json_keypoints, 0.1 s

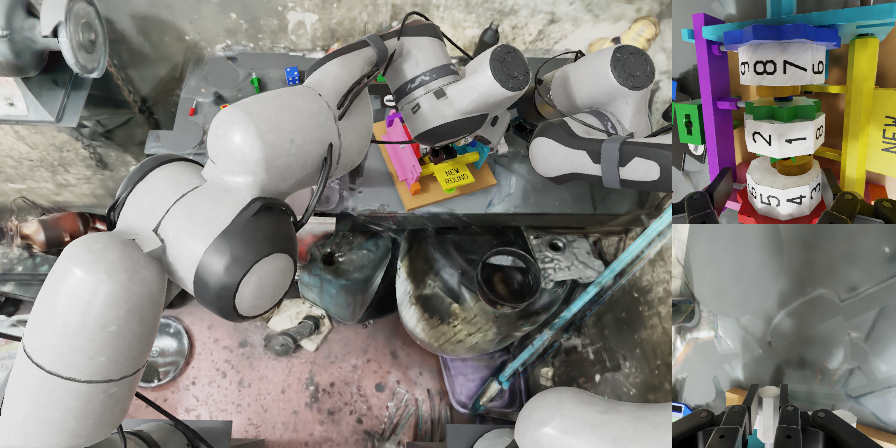R 685 -360 84, 40 16 -90, -85 -31 -43, 21. L 626 -178 91, 30 16 -94, -89 -30 -34, 76. Camera 72 -2 922, 39 0 -92, 2 -100 1
{"right": {"points": [636.4, -379.6, 192.1, 701.8, -354.0, 92.8, 667.5, -366.7, 75.2]}, "left": {"points": [590.4, -197.4, 203.8, 583.4, -192.6, 74.9, 669.1, -163.7, 107.0]}}

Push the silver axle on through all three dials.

{"right": {"points": [636.3, -379.6, 192.1, 693.2, -357.1, 88.4, 676.1, -363.5, 79.6]}, "left": {"points": [569.5, -176.2, 235.7, 566.2, -187.0, 107.0, 650.7, -154.4, 137.6]}}
